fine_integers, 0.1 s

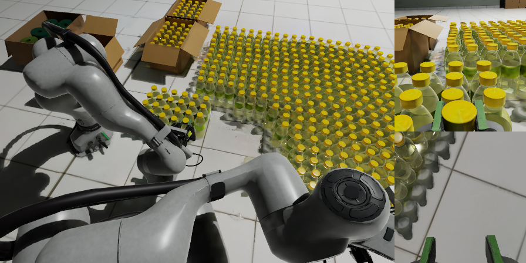R 250 -628 384, 38 -28 -88, -56 -83 2, 52. L 303 16 188, 85 52 0, 52 -85 0, 30. Camera -87 -467 953, 41 43 -81, 72 -69 0
25008,-62779,38358,27702,-8455,6820,5160,30337,1555,18786,-19114,-5321,-19096,3025

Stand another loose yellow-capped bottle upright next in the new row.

25006,-62782,38373,27703,-8450,6824,5192,31879,3680,16919,-19783,-4968,-18982,23
